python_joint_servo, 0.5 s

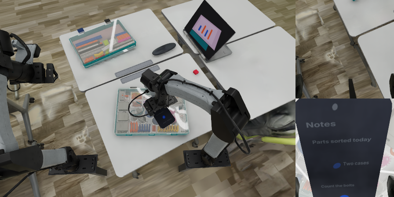R joints 43 100 75 -65 0 15, 228 -98 88, 0 0 -100, 47 -88 0, 98. L joints 13 78 99 -83 6 11, 283 357 305, 47 0 -88, 1 -100 0, 98. Camera -95 -18 830, 45 -3 -89, -5 -100 1
right.servo_j([0.745, 1.742, 1.304, -1.136, -0.005, 0.260])
right.gripper.move(0.098)
left.servo_j([0.230, 1.364, 1.721, -1.448, 0.106, 0.194])
left.gripper.move(0.098)

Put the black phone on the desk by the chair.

right.servo_j([0.744, 1.756, 1.259, -1.083, -0.006, 0.259])
